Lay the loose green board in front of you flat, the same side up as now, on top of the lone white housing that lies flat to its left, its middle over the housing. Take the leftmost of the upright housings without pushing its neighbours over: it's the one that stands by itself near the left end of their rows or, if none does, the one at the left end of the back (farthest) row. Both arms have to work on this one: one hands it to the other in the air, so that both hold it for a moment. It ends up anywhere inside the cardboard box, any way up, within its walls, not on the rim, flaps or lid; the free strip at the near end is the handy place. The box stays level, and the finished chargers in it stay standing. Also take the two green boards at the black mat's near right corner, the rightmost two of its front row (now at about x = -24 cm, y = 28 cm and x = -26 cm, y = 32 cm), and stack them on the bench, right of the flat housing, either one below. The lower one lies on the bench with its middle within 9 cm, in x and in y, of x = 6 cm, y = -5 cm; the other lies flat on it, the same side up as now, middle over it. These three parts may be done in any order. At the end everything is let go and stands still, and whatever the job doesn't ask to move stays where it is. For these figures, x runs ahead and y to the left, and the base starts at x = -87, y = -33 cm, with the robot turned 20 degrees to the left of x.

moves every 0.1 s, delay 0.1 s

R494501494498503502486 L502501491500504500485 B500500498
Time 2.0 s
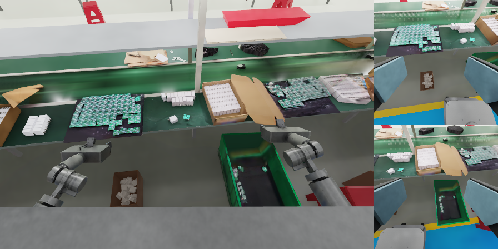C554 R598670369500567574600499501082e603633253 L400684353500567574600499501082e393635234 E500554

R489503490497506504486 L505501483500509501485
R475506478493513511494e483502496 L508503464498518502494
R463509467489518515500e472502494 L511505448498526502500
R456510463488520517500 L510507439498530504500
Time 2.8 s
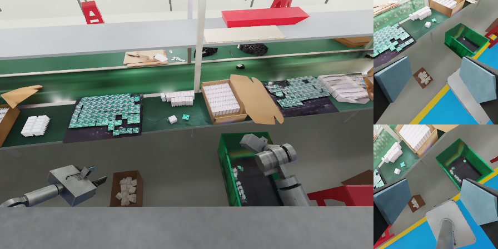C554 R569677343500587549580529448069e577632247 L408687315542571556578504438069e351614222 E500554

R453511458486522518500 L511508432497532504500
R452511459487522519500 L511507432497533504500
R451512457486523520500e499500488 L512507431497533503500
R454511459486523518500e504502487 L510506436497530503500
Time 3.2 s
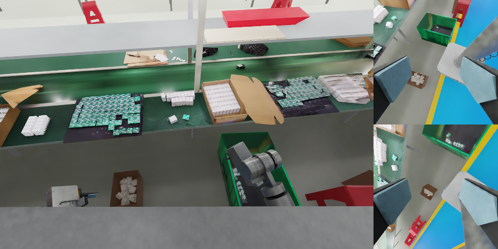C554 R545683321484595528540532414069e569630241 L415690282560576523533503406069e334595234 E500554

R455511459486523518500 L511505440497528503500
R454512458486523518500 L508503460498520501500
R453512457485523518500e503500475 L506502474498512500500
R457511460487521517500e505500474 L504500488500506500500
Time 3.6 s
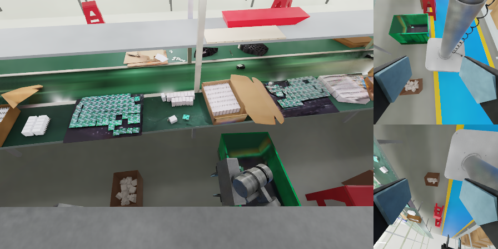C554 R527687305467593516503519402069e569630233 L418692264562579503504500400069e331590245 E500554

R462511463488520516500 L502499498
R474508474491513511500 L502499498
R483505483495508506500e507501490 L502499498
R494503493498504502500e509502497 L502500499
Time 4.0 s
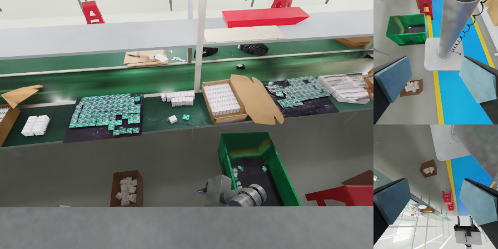C554 R511690291451586513475500403069e569629223 L418692263561579501501501400069e331589246 E500554

R502503498 L502500499
R501501501
hold
R501501501
hold
R501507501e501507500 L500507500e500507499
R500514501e501514500 L500514500e500514499
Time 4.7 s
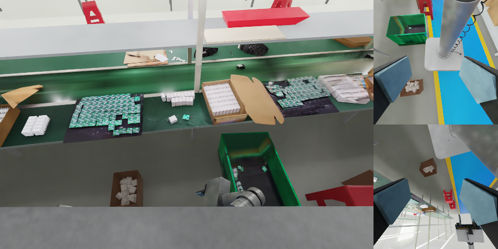C554 R511690290451587512475499403069e570631223 L418692262561579501500501400069e331590246 E500554

R500518500e500518500 L500517500e500518500
R500518500e500518499 L500518500e500518500
R500518500e500518500 L500518500e500518500
R500518500e501518500 L500517500e500518500
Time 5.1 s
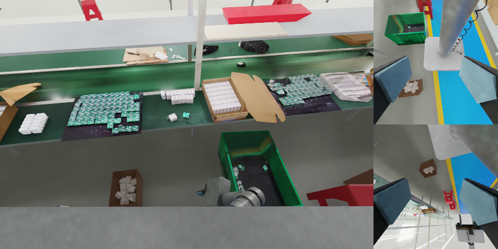C554 R511690290451587512475499403069e570630223 L418692262561579501500501400069e331590246 E500554

R500518500e501518500 L500518500e500518500
R501518500e500518499 L500518500e500518500
R501518500e500518499 L500518500e500518500
R500518500e500518500 L500518500e500518500
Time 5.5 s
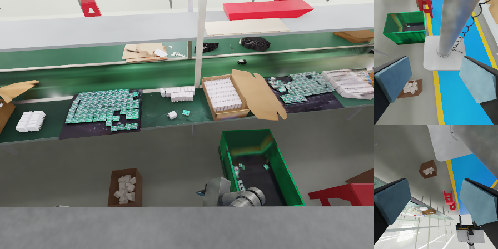C554 R511690290451587512475499403069e571630223 L418692262561579501500501400069e331590246 E500554

R500518500e500518500 L500518500e500518500
R500518500e500518500 L500518500e500518500
R500518501e500518500 L500518500e500518500
R500518501e500517500 L500518500e500518500
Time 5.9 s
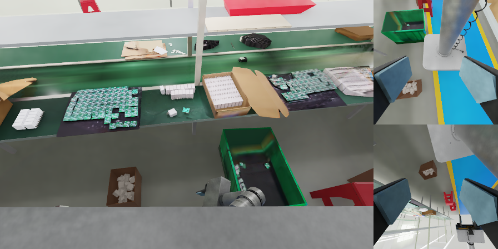C554 R511690290451587512475499403069e571630223 L418692262561579501500501400069e331589246 E500554

R500518500e500517500 L500517500e500517500
R500518500e500518499 L501517500e500517500
R500518500e500518500 L500518500e500518500
R500518500e500518499 L500518500e500518500
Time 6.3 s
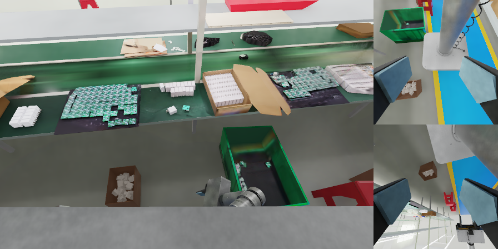C554 R511690290451587512475499403069e571630223 L418692262561579501500501400069e331590246 E500554

R500518500e500518499 L500518500e500518500
R500518500e501518499 L500518500e500518500
R500518500e501518499 L500518500e500518500
R500518499e500518499 L500518500e500518500
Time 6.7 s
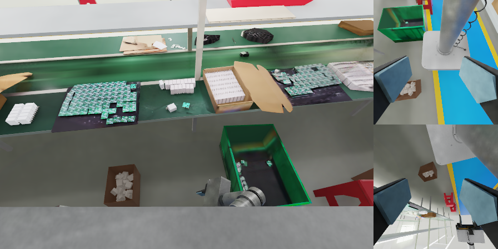C554 R511690290451587512475499403069e571630223 L418692262561579501500501400069e331590246 E500554

R500518500e500518499 L500518500e500518500
R500518500e500518500 L500518500e500517500
R500518500e500518499 L500517500e500517500
R500518500e500518499 L500517500e500517500
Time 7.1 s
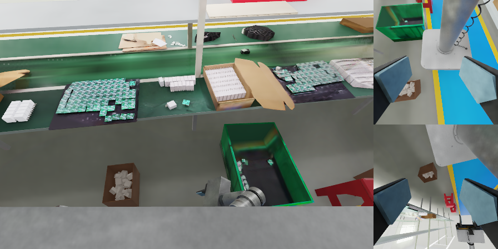C554 R511690290451587512475499403069e571630223 L418692262561579501500501400069e331590246 E500554

R500518500e501518500 L500518500e500518500
R500518500e501518500 L500518500e500518500
R500518500e500518499 L500518500e500518500
R500518500e500517499 L500518500e500518500
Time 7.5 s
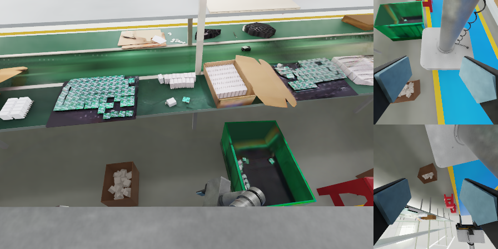C554 R511690290451587512475499403069e571630223 L418692262561579501500501400069e331589246 E500554

R500518500e500517499 L500518500e500518500
R500518500e500518499 L500517500e500518500
R500518500e500518499 L500518500e500518500
R500518500e500518499 L500518500e500518501
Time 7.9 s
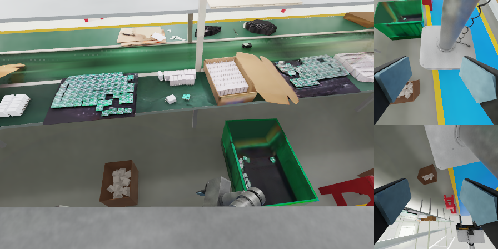C554 R511690290451587512475499403069e571630223 L418692262561579501500501400069e331589246 E500554

R500512500e501512499 L500512500e500512501
R500506500e501506499 L500506500e500506500
R501503500e500503499 L500503500e500503500
R500503499e500504499 L500503500e500503500
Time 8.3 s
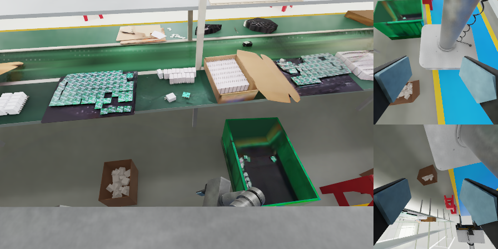C554 R511691290451587512475499403069e571630223 L418692263562579501501501400069e331590246 E500554

R500503499e500505499 L500503500e499504500
R500503500e499506499 L500502500e499504500
R500504501e500504500 L500503500e500504500
R501503500e500503500 L500503500e500503500
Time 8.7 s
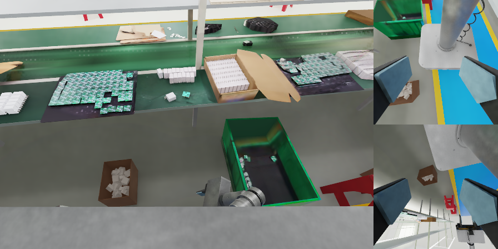C554 R511691290452587512475499403069e571630223 L418692262561579501500501400069e331590246 E500554

R500503500e500504499 L500503500e500504501
R500503500e499505499 L501503500e499504501
R500503500e499506499 L500503500e499504500
R499504500e500505499 L500504500e500504500
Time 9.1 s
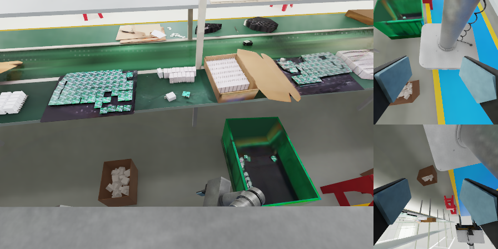C554 R511691290452587512475499403069e571629223 L418692263561579501500501400069e332589246 E500554

R500503500e500503499 L500503500e500503500
R500503500e500504499 L500503499e499503500
Re500504499 Le499502500
Re499504499 Le499502500
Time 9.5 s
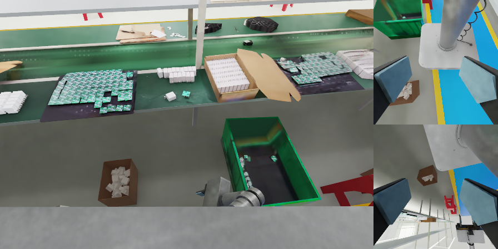C554 R511691290451587512475499403069e571630223 L418693263561579501501501400069e332590246 E500554

Re499504499 Le499502500
Re500504499 Le499501501
Re500504499 Le499501501
hold
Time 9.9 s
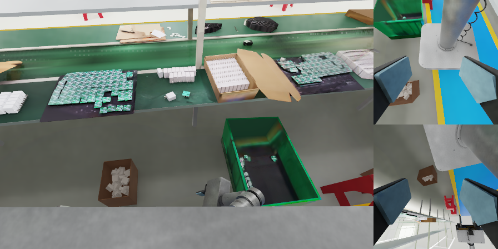C554 R511691290452587512475499403069e571630223 L418693263562579501501501400069e332590246 E500554

hold
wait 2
B505500500
B510500500
B515500500
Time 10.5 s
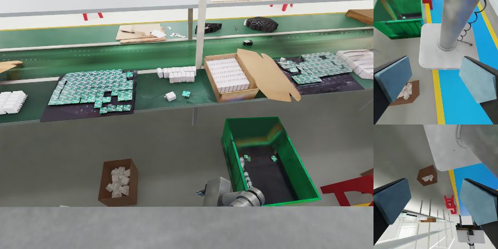C554 R511691290452587512475499403069e571630223 L418693263562579501501501400069e332590246 E500554

B518500500
B519500501
B519500501
B518500501
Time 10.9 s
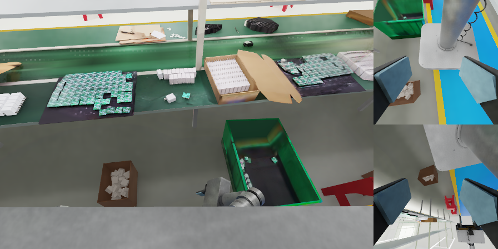C554 R511691290452587512475499403069e571630223 L418693263562579501501501400069e332590246 E500554

B518501500
B518501500
B519501501
B519501501
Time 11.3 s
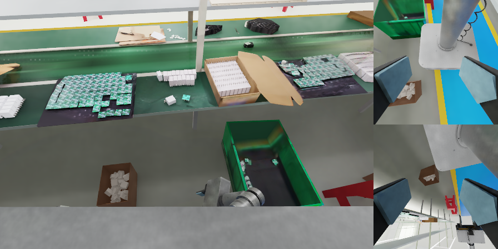C554 R511691290452587512475499403069e571630223 L418693263562579501501501400069e332590246 E500554

B519501501
B519501500
B519501500
B519501501
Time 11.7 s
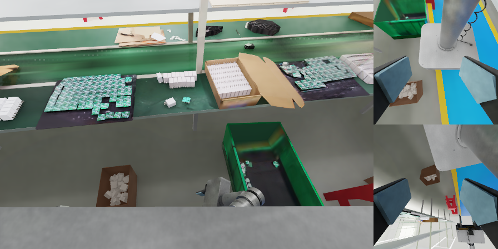C554 R511691290452587512475499403069e571630223 L418693263562579501501501400069e332590246 E500554

B519501501
B519501501
B519501501
B519501500
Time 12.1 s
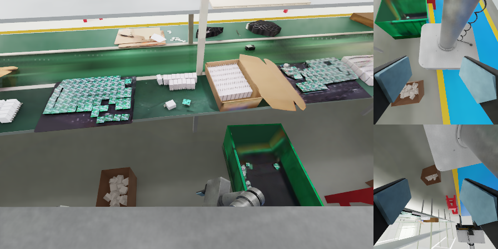C554 R511691290452587512475499403069e571630223 L418693263562579501501501400069e332590246 E500554

B519501500
B518501501
B518501501
B518501501
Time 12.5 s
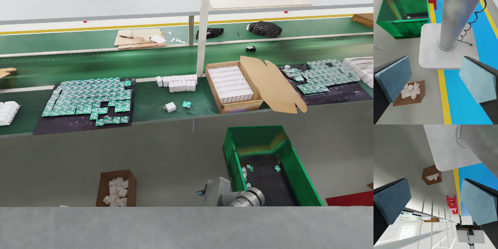C554 R511691290452587512475499403069e571630223 L418693263562579501501501400069e332590246 E500554

B519501501
B519501501
B519501501
B519501500
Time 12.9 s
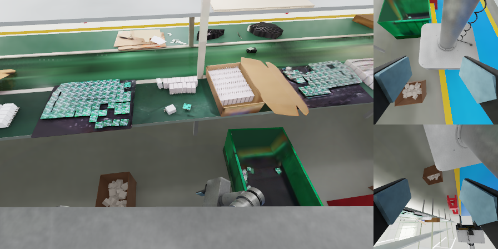C554 R511691290452587512475499403069e571630223 L418693263562579501501501400069e332590246 E500554

B519502500
B519502501
B519502501
B519501501
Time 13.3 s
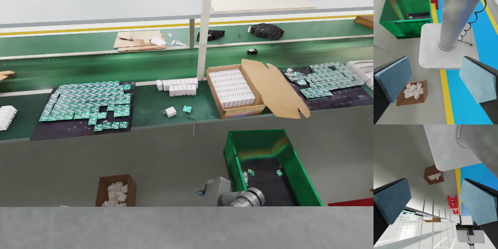C554 R511691290452587512475499403069e571630223 L418693263562579501501501400069e332590246 E500554

B519501500
B519501501
B519501501
B519501501
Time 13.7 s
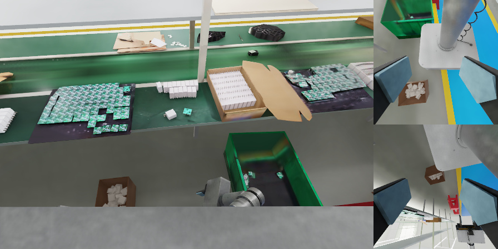C554 R511691290452587512475499403069e571630223 L418693263562579501501501400069e332590246 E500554

B518501500
B518501500
B518501501
B519501501
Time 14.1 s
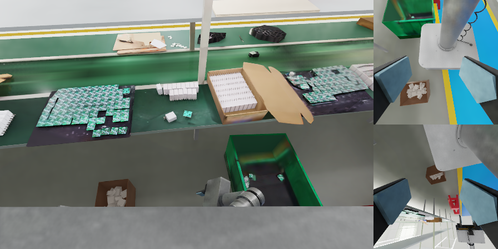C554 R511691290452587512475499403069e571630223 L418693263562579501501501400069e332590246 E500554

B519501501
B519501501
B519501500
B519501500
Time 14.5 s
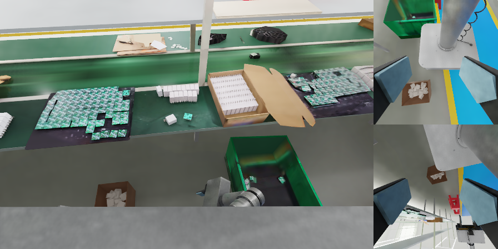C554 R511691290452587512475499403069e571630223 L418693263562579501501501400069e332590246 E500554

B519501501
B519501501
B519501501
B519502501
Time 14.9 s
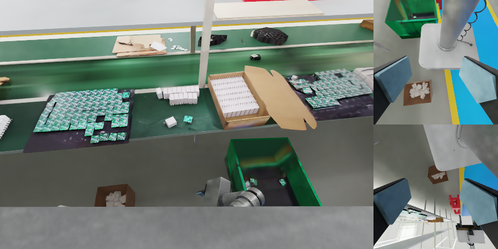C554 R511691290452587512475499403069e571630223 L418693263562579501501501400069e332590246 E500554

B519502501
B519502500
B519501500
B518501501
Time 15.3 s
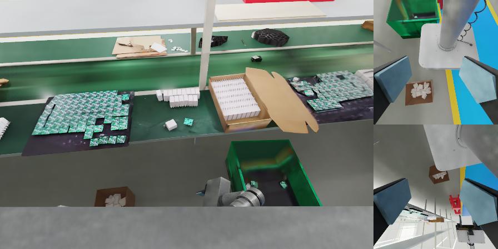C554 R511691290452587512475499403069e571630223 L418693263562579501501501400069e332590246 E500554

B518501501
B518501501
B519501501
B519501500
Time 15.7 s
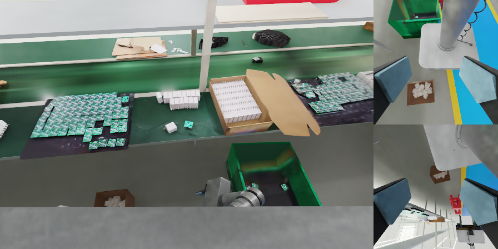C554 R511691290452587512475499403069e571630223 L418693263562579501501501400069e332590246 E500554

B519501500
B519501501
B519501501
B519501501
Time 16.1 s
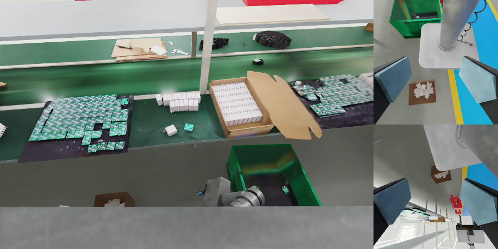C554 R511691290452587512475499403069e571630223 L418693263562579501501501400069e332590246 E500554

B519501501
B519501501
B519501500
B519501500
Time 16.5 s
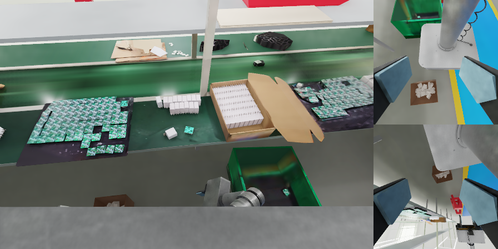C554 R511691290452587512475499403069e571630223 L418693263562579501501501400069e332590246 E500554

B519501501
B519502501
B519502501
B519502501
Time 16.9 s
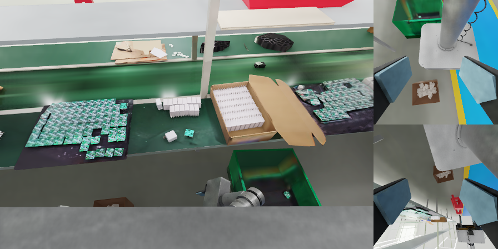C554 R511691290452587512475499403069e571630223 L418693263562579501501501400069e332590246 E500554

B518501500
B518501500
B518501501
B519501501
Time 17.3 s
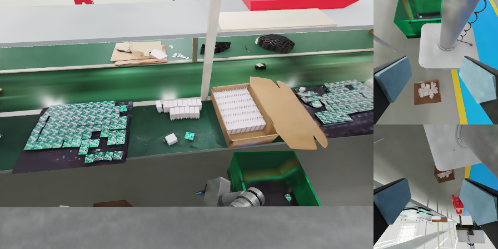C554 R511691290452587512475499403069e571630223 L418693263562579501501501400069e332590246 E500554

B519501501
B519501501
B519501500
B519501500
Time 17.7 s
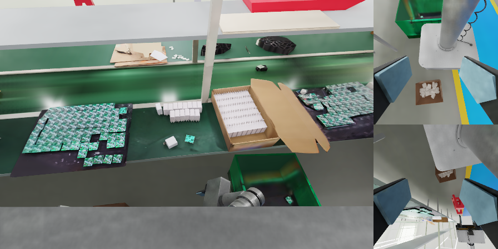C554 R511691290452587512475499403069e571630223 L418693263562579501501501400069e332590246 E500554

B519501501
B519501501
B519501501
B519501501
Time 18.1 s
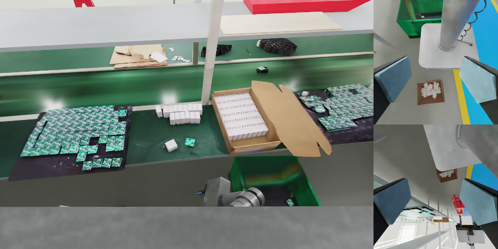C554 R511691290452587512475499403069e571630223 L418693263562579501501501400069e332590246 E500554

B519501501
B519501500
B519501501
B518502501
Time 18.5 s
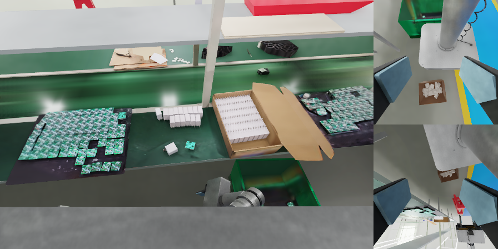C554 R511691290452587512475499403069e571630223 L418693263562579501501501400069e332590246 E500554

B518502500
B518502500
B519501501
B519501501
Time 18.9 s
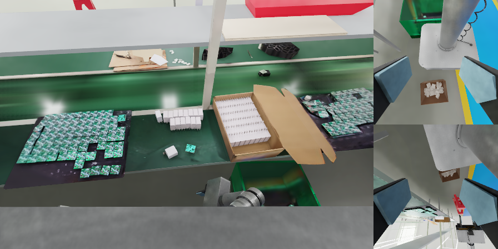C554 R511691290452587512475499403069e571630223 L418693263562579501501501400069e332590246 E500554

B519501501
B519501501
B519501500
B519501500
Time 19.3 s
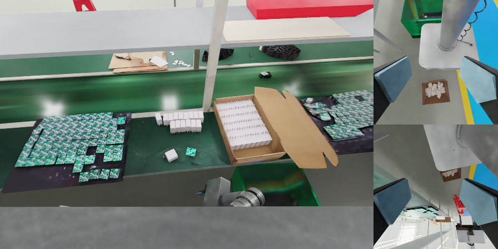C554 R511691290452587512475499403069e571630223 L418693263562579501501501400069e332590246 E500554

B519501501
B519501501
B519501501
B519501501
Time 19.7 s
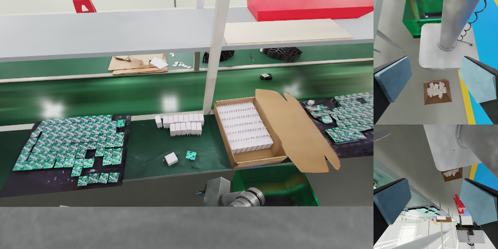C554 R511691290452587512475499403069e571630223 L418693263562579501501501400069e332590246 E500554

B519501501
B518501501
B518501500
B518501500
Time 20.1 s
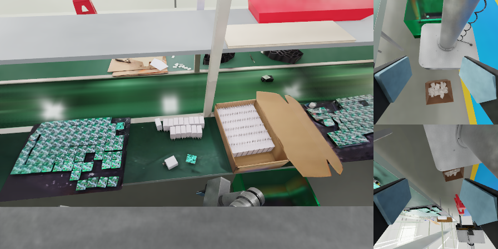C554 R511691290452587512475499403069e571630223 L418693263562579501501501400069e332590246 E500554

B519501501
B519501501
B519501501
B519502501
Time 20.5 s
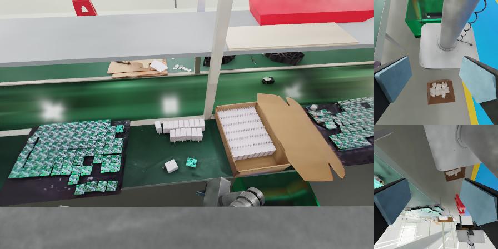C554 R511691290452587512475499403069e571630223 L418693263562579501501501400069e332590246 E500554

B519502500
B519502500
B519501501
B519501501
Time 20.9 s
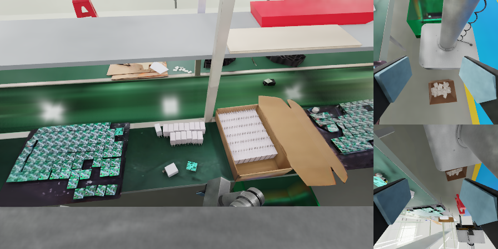C554 R511691290452587512475499403069e571630223 L418693263562579501501501400069e332590246 E500554

B519501501
B519501501
B519501501
B519501500
